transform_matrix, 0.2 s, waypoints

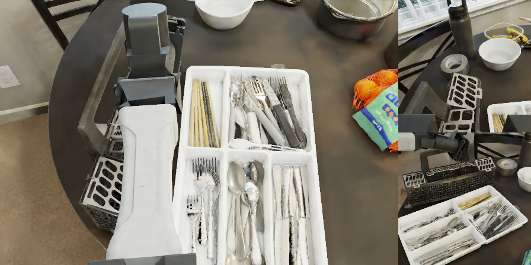R 600 147 222, 89 16 -43, 9 -98 -17, 22. Camera 146 -12 759, 49 10 -87, 17 -99 -1
matrix: 0.447 0.092 0.890 0.600 -0.110 -0.981 0.157 0.147 0.888 -0.168 -0.429 0.222; gripper: 0.022

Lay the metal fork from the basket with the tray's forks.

matrix: 0.408 0.099 0.908 0.591 -0.125 -0.979 0.164 0.138 0.904 -0.181 -0.387 0.281; gripper: 0.019
